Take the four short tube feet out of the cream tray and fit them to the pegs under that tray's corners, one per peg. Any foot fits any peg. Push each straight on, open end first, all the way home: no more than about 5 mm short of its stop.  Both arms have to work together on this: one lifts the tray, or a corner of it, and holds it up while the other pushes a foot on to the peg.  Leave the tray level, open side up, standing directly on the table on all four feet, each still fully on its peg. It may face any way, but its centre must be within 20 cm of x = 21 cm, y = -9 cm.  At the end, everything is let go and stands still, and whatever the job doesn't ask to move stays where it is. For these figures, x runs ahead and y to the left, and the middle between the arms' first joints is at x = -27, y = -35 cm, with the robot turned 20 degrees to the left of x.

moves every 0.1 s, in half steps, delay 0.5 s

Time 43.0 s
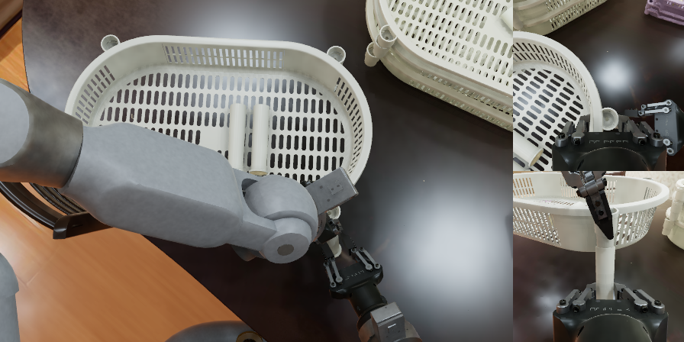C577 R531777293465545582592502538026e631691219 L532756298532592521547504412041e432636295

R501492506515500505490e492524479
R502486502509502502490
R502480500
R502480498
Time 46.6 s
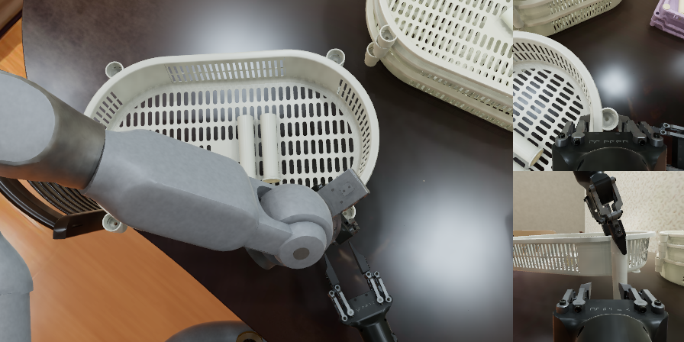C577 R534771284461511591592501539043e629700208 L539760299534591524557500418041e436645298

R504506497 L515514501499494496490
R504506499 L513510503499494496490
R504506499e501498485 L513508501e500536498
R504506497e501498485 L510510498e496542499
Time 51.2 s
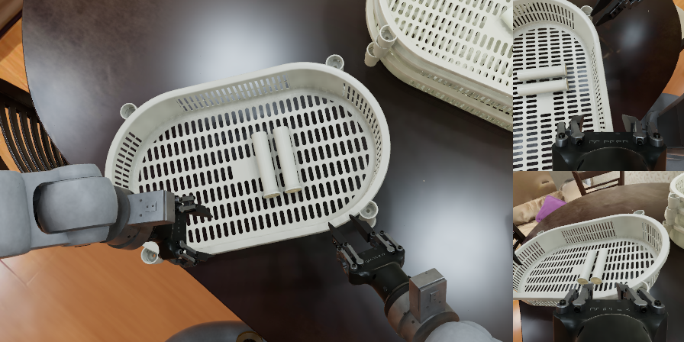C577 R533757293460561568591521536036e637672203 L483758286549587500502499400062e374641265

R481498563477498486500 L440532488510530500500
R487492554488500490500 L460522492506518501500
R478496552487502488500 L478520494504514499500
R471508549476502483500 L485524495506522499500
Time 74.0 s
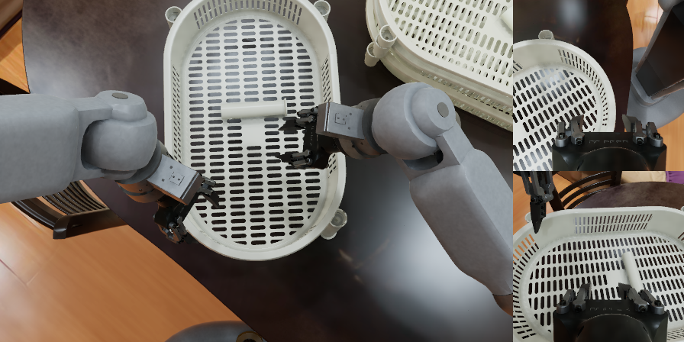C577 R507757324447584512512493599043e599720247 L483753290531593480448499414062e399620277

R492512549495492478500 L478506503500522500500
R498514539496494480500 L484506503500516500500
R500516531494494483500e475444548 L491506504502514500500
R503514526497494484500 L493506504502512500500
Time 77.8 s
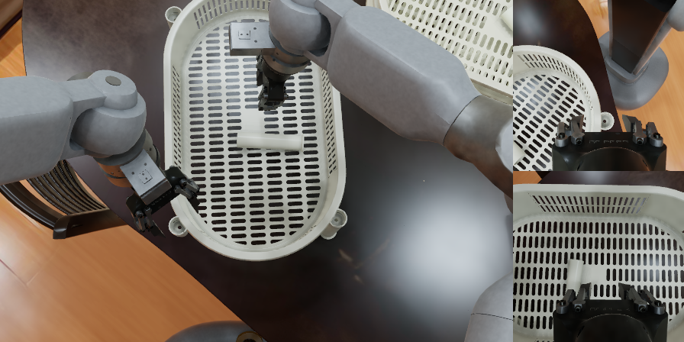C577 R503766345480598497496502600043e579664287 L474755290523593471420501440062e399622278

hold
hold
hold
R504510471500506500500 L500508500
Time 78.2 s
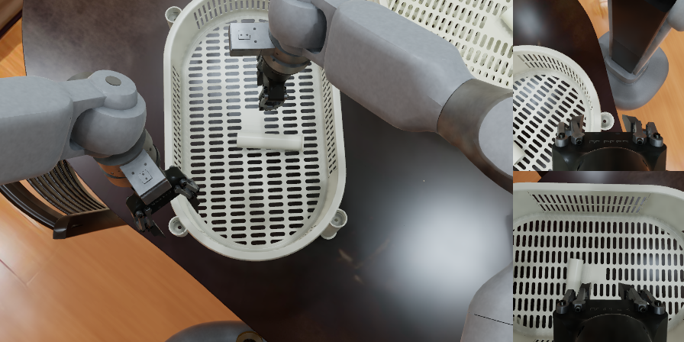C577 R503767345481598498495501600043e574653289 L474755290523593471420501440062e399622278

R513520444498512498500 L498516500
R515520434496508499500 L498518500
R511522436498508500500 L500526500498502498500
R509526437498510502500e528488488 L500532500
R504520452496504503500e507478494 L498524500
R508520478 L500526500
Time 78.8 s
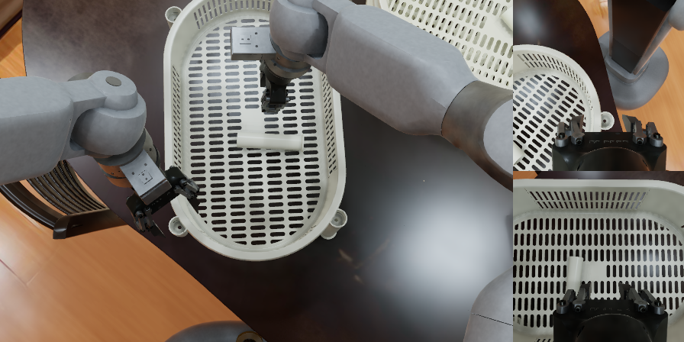C577 R505768343483598499499500600043e576652288 L474756290523593471420501440062e399623279

R503524495 L502534502
R500522492e481492506 L500526498
R499522496e475488507 L500516500e497516505
R503522504 L502514502
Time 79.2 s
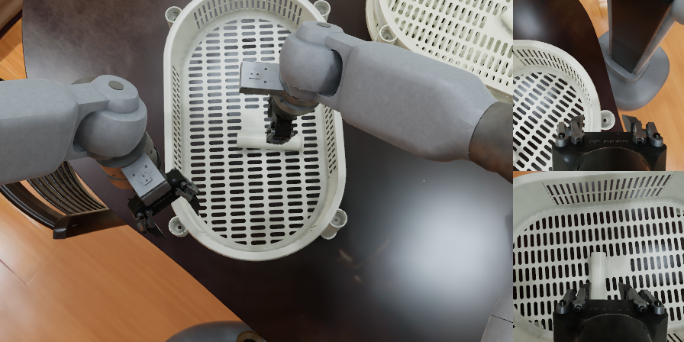C577 R507773330482598499506502600043e582651286 L473762290524592470420501440062e400626281

R502524502 L502512500
R502518500 L500508502
R500516500e483494506 L500506502
R500516500e479490506 L500504502
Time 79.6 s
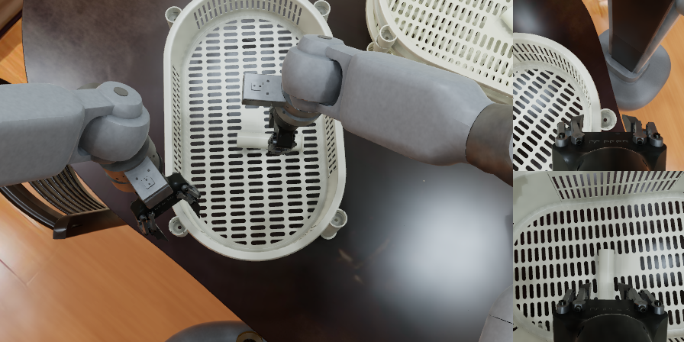C577 R507777330481598499506502600043e581650286 L473767290524592470419501441062e401629283

R502514502
R503514504
R500510502
R500508498
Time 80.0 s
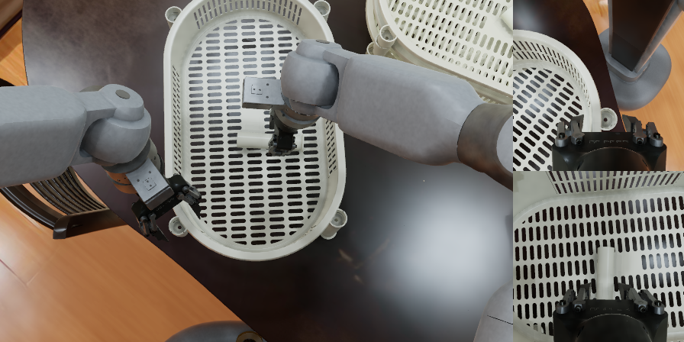C577 R507781329481598499506503600043e578651287 L473769290524592470420501441062e401631284

R500504500500502500460 L500502500500500500460
R500502500500502498460e490494502 L500502500500500500460
R500500500500500498469e490492502 L500500500500500500460
R500500502500498500475 L500500500500500502460
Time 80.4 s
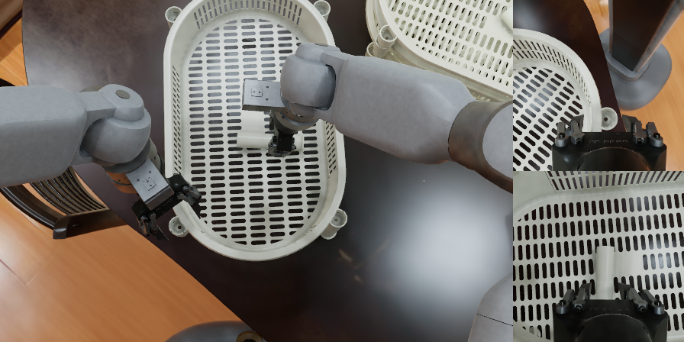C577 R508783330482598499506502600043e576650288 L473769290524592470420501440062e401631284

R500502500500500500475 L500500500500500502460
R502502500500500500475 L500498498500500500460
hold
hold
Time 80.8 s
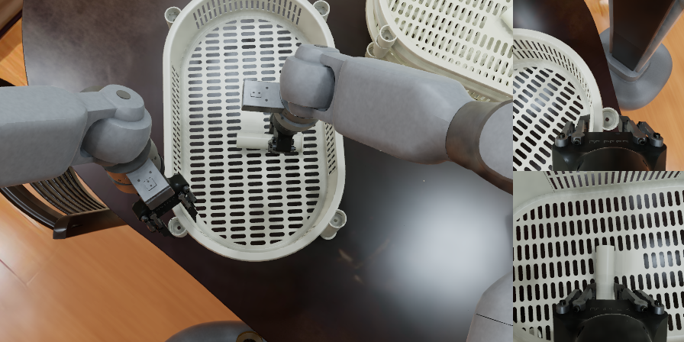C577 R508784330482598499507502600026e576650288 L473769290524592470420502441042e401631284

hold
hold
hold
hold
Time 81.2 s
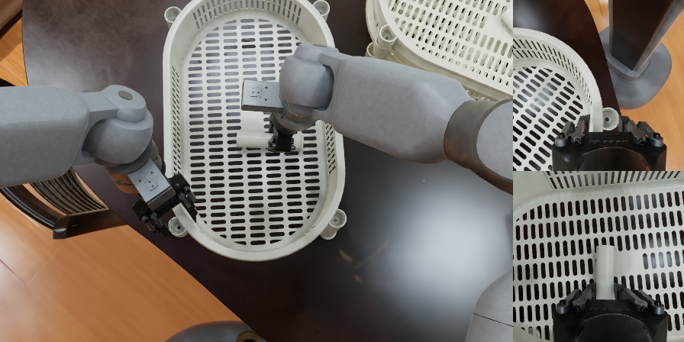C577 R508784330482598499506502600026e576649288 L473769289523593470420501441042e402631284

R502480498
R501458496
R501436496500500502490 L502494502
R500428492501500506490 L502488502
R504426491501500506490 L502486502
R507426484503502514490e536438468 L504480501
R506426480505502522490e553440458 L507474503
R518430478505502522490 L507472505
R509454484501502514490 L505482503
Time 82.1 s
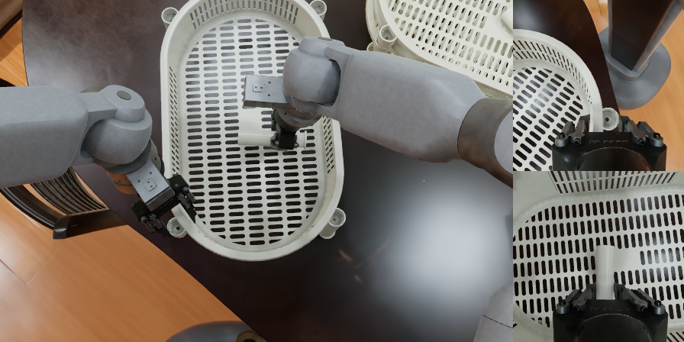C577 R509773329481598499507502600026e579642285 L473768289523593470420501441042e401631284

R508456482501502516490 L507482503500496498490
R510444471503502522490 L509476502500492500490
R518434470505504523490e574476433 L510470508502492500490
R510456478503502516490e544482456 L509480504e486498491
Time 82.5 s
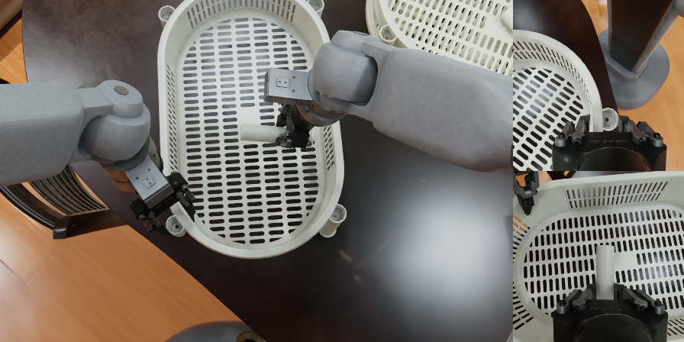C577 R510760326470595501507501600026e588634279 L473764290523593470420501441042e400629283

R515460472501504516490 L509482506502490500490e483500489
R518450461503506522490 L514480507502482500490
R525444456503508524490 L516474509502480498490
R514464468501504514490 L514482507502486498490
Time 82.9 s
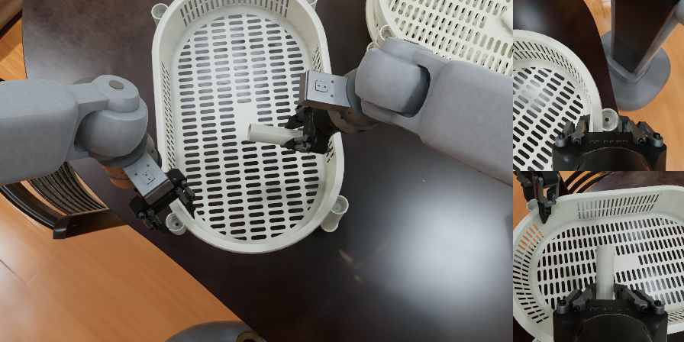C577 R513748321456590504509500600026e602630268 L474759290524593471422501437042e399626280

R515474462501504514490 L514484507500486500490
R522472448504508520490 L520482510500482500490
R528470439503510524490 L522480516502480500490
R514478458501506516490 L515486511502488498490
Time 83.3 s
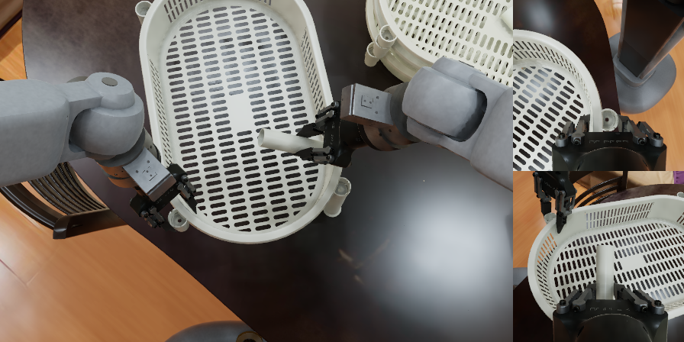C577 R516740316446584507513500599026e612629257 L475756291527593474428501430042e396625278

R509504457503506514490 L517488511502488498490
R509522447504508520490 L524486515502480500490
R510530430501512524490 L526484517504478499490
R506518458501508514490 L517490511502488500490e491506498
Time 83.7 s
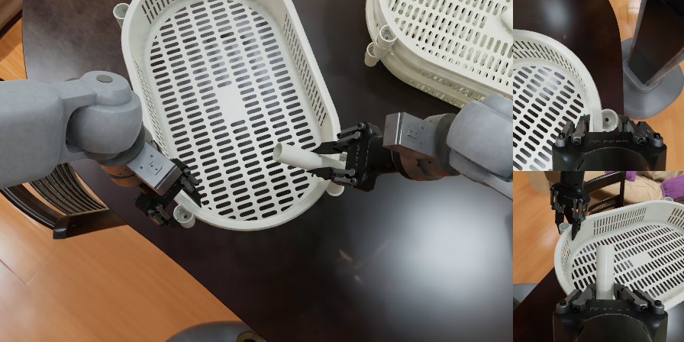C577 R520734307436576512518500598026e624633242 L478753293530593477438501422042e395624277

R490530471501508514490 L516492509500490500490e492510500
R481548479504510518490 L521492514502482500490
R480568463500512520490 L526488519502478498490
R488544474500508512490 L516492509502488498490
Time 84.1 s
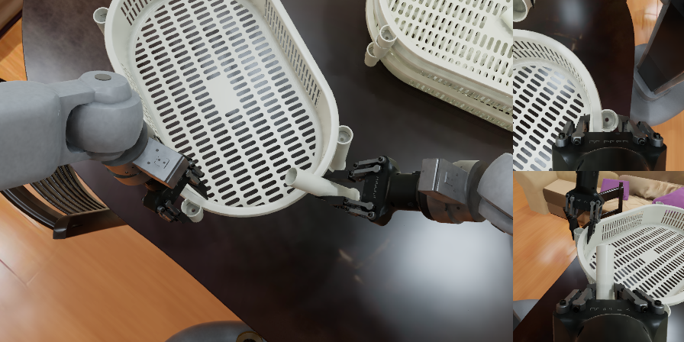C577 R523736298428567517523499597026e632642227 L482750296533593482449502414042e394624276

R482544483498508511490 L517494511502488500490
R465548499504512518490 L521494514500482500490
R464568493504514518490 L526492517502482500490
R478548492500508510490 L517494511502488500490
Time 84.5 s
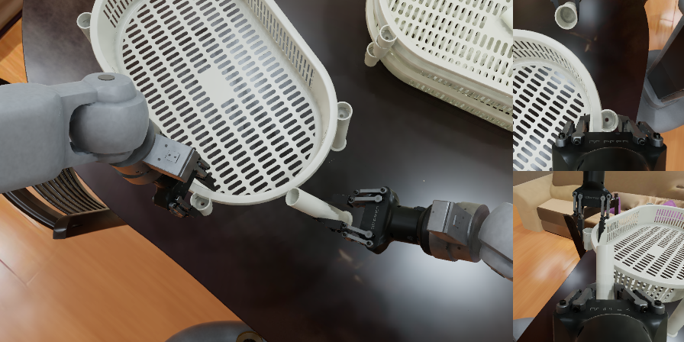C577 R521744292420555526531500595026e635650222 L486748298535593487461502408042e393625276

R471542498500508510490 L516496509502488500490
R459542519507516515490 L519496510500482500490e515488503
R453556508503514516490 L519494510502482500490e519482504
R466540503502508510490 L510496508502488502490
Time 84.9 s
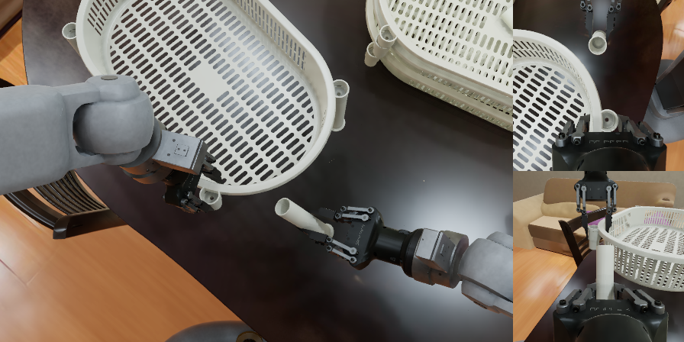C577 R515754291417545534539501592026e633656230 L489747301537593492473502404042e393625276

R469528510504508509490e484558520 L507498505500490502490
R469520519507512513490e484566513 L508498507502490500490
R470520514504512511490 L509498506502492500490e524474499
R474518512502510508490 L507500503500494500490e531466500
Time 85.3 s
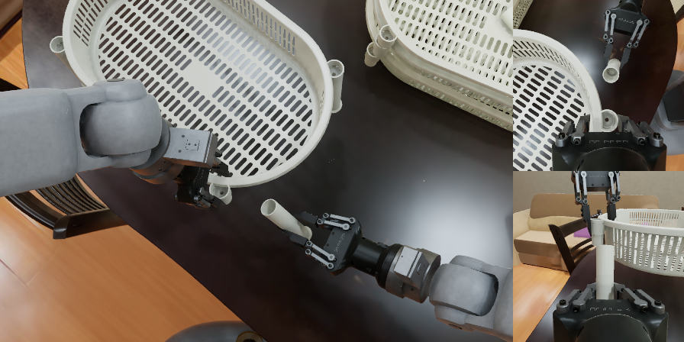C577 R509761292417537542546503589026e629664241 L492746303538592496483503402042e394624277

R478512511504508507490 L503500505502496502490
R487506507503504504490e499532486 L501500504
R491506508e504526481 Le520478498
R493500514500504502490 Le526472497
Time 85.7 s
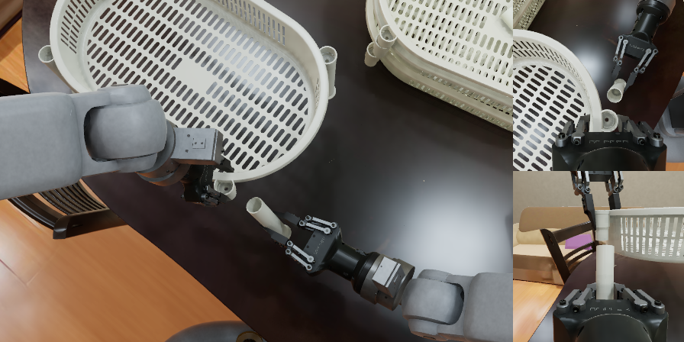C577 R502767294418528550553504585026e625677247 L494745304538592499492502400042e396622277

R488500513503504504490 L499500506
R486502511 L499500504
R488504511e496522493 L501500504
R492502510e501520485 L501500504e518482498
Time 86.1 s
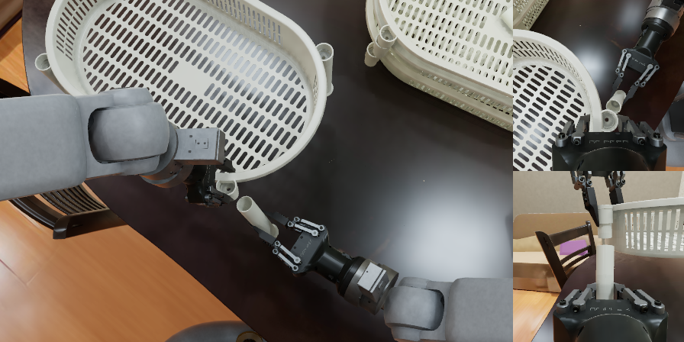C577 R498768295419525553555505583026e622683248 L494745304538593500494503400042e399619276

R497500507 L501500504e518482498
R499500506 L499498506
R501500504 L501498504
L503500504
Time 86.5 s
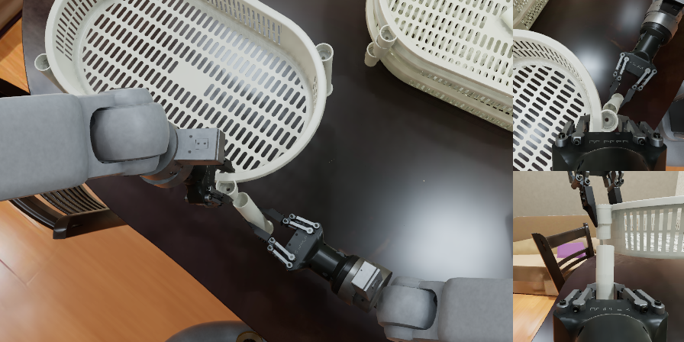C577 R496769297419523554557505582026e622687248 L494745304538593501494503400042e402615276

hold
hold
hold
hold
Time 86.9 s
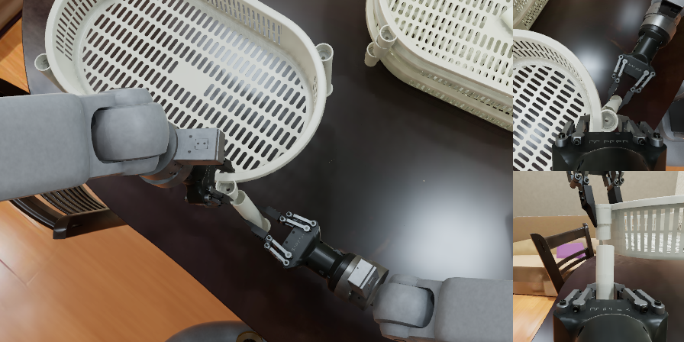C577 R495769298419523555557504582026e622688246 L494745304537593501494503400042e404614276

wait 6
R500494502501502496490
R500488502500502490490
R500478500500500488490
R500478500500500488490
R494486501501500494490
R488490502
R489496506
R488496509
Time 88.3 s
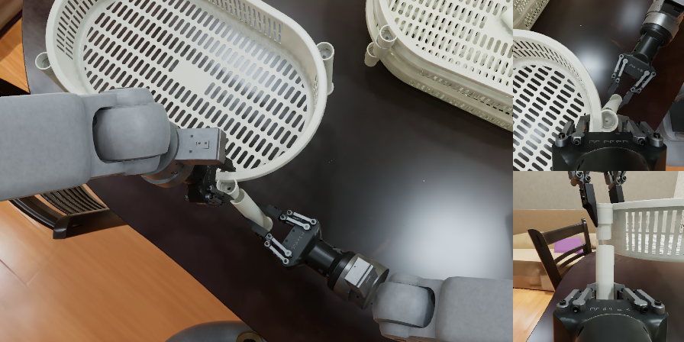C577 R496768299422529555557500582026e623686246 L494745305537593501494504400042e404614276

R486500511509500512490
R482502512518498527490
R486508509520498528490 L501498496
R486510511520500528490e470580486
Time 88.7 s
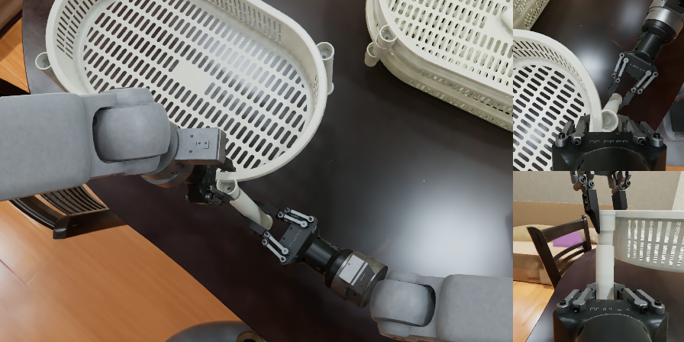C577 R495766299422531555557499582026e623685247 L494745305537593501494504400042e404614276

R488504511517500525490e476574474
R491500508514500519490
R495490505511500512490
R497482505506502509490
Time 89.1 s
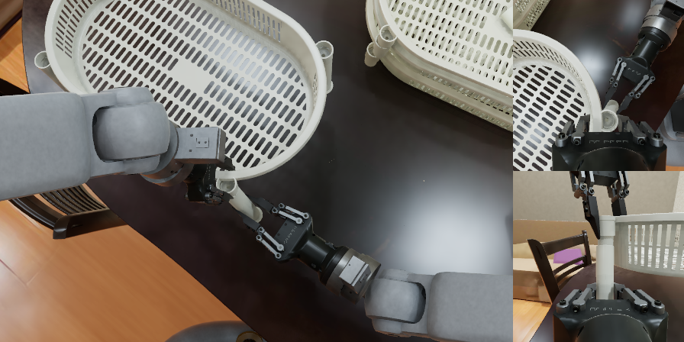C577 R491764302418512556557499582026e619693248 L494745305537593501494504400042e404614276

R496476503503500505490
R498478500
R496472501e510506471
R496470499e511510465
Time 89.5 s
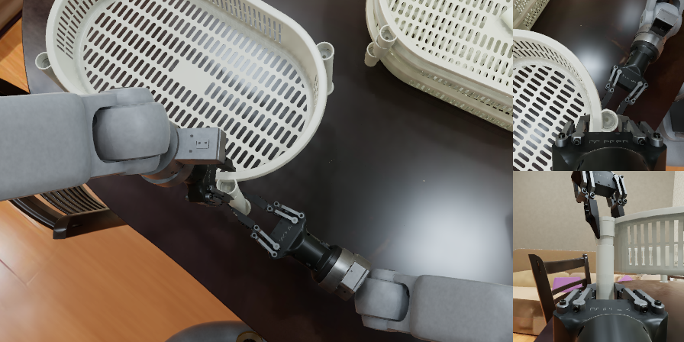C577 R489763303418494556556498583026e615704244 L494745305537593501494504400042e404614276

R496478499501502506490
R496488499503500505490
R496500499 L498504498
R498502500e496518480
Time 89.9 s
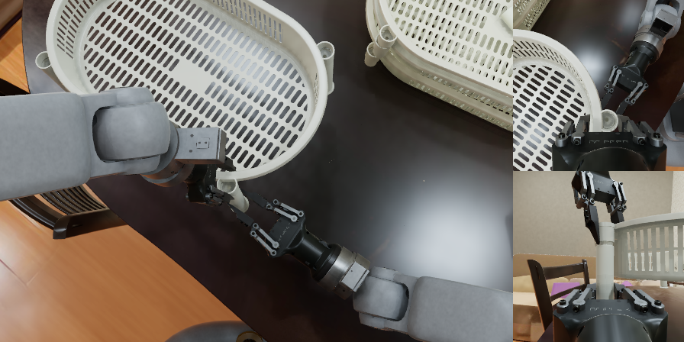C577 R489761304417493556556497583026e616706240 L494745305538593501494504400042e404613276

Re499516478
hold
hold
hold
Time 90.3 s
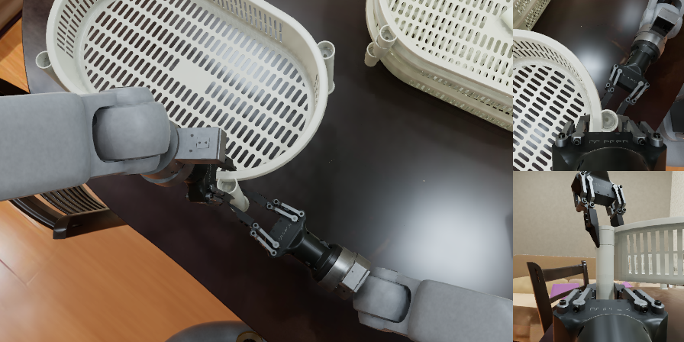C577 R489760303418491556557498582026e617708236 L494745305538593501494504400042e404613276

hold
R500498500500500500518
R500498500500500500518
R500498500500500500515
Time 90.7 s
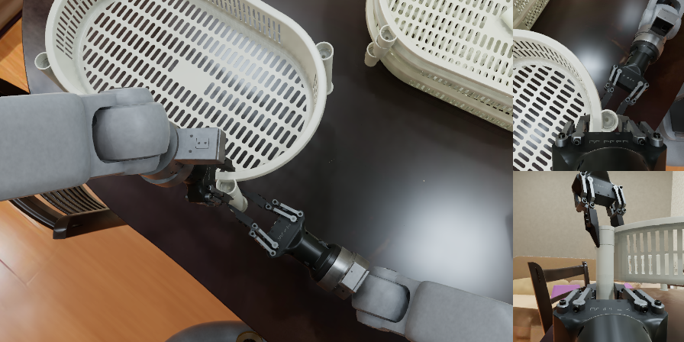C577 R489760303418491556557498582026e617710234 L494745305537593501494503400042e404614276

R498498498500500500505
hold
hold
hold
R523498483
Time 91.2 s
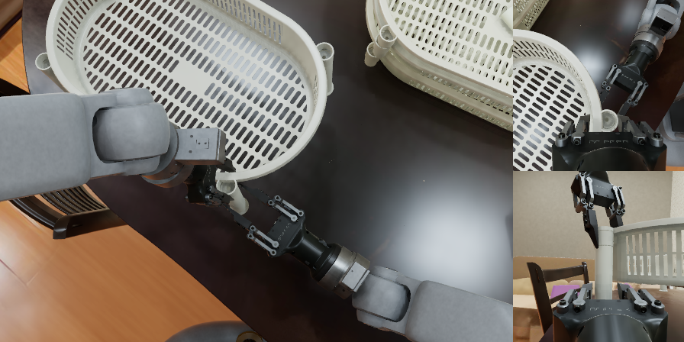C577 R489760304418490556557498582040e617710233 L494745304537593501494503400042e404614276

R546496466
R558500457
R556496454e532488418
R533496473 Le514486497
R538498476 L502528498501502504490e530498516
R546492464 L503560495504504509490
